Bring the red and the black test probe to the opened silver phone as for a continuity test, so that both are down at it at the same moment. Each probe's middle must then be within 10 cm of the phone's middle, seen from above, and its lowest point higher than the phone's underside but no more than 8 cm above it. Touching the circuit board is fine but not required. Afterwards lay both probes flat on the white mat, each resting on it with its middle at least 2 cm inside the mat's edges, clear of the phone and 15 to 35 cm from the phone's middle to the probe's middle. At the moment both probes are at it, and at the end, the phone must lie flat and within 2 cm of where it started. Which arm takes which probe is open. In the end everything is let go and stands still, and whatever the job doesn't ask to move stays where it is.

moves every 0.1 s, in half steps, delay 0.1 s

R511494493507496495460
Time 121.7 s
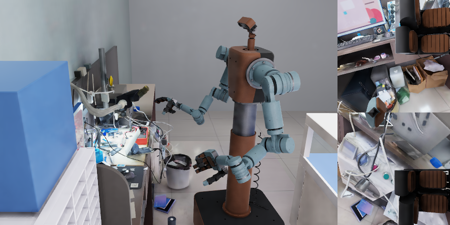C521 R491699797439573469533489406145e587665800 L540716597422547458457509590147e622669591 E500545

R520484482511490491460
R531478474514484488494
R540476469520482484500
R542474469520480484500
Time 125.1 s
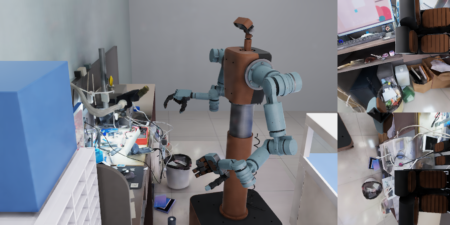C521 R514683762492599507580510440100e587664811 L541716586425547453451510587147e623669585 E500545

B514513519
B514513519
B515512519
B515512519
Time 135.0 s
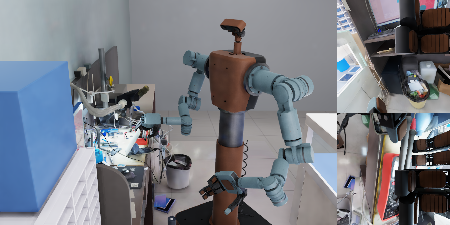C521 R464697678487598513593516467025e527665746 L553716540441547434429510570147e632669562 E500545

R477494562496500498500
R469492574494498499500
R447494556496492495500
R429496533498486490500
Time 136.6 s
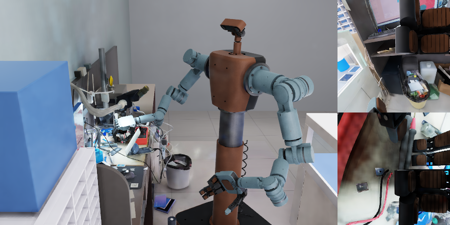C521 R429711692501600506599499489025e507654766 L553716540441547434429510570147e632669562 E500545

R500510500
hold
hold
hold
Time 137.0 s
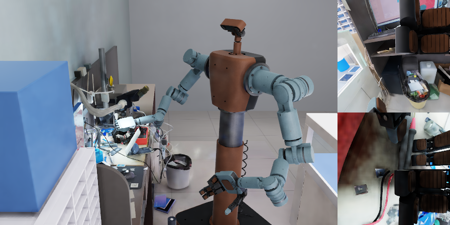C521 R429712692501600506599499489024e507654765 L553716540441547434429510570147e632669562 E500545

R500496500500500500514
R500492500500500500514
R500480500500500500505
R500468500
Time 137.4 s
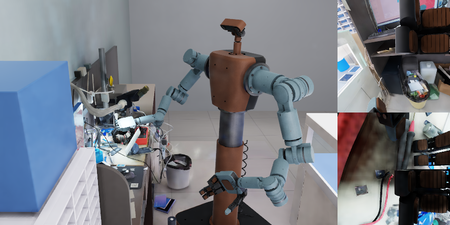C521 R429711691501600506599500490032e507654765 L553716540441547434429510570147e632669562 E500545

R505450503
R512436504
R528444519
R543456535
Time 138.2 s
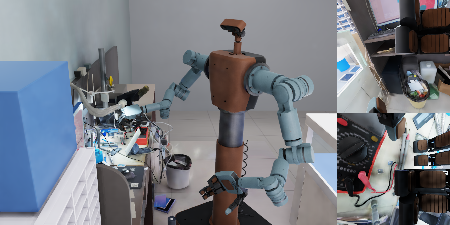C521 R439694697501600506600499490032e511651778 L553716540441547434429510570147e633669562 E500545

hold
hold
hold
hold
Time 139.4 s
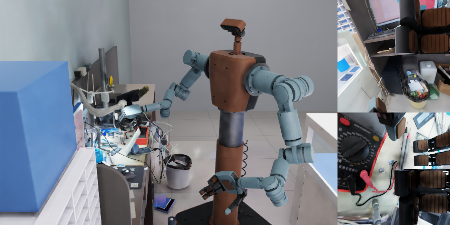C521 R439693698501600506600499490033e511651779 L553716540441547434429510570147e632669562 E500545

done
